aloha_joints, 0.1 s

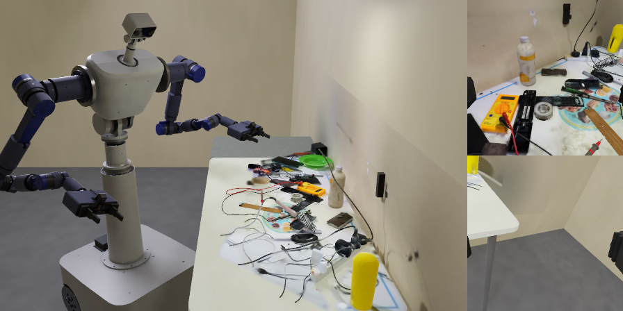R joints -90 66 108 -133 20 29 -9, 588 -441 205, 98 -2 -19, 5 -95 32, 82. L joints 77 93 -78 -123 23 28 -16, 526 419 251, 99 -2 -16, -1 -100 1, 82. Base. Camera 1667 -1069 849, -62 70 -34, 75 66 0
[1.351, 1.623, -1.364, -2.151, 0.396, 0.488, -0.286, 1.00, -1.563, 1.159, 1.884, -2.321, 0.350, 0.505, -0.157, 1.00, 0.000, 0.000, 0.000]

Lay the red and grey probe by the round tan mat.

[1.351, 1.623, -1.364, -2.151, 0.396, 0.488, -0.286, 1.00, -1.563, 1.160, 1.884, -2.321, 0.350, 0.505, -0.157, 1.00, 0.010, 0.000, -0.017]
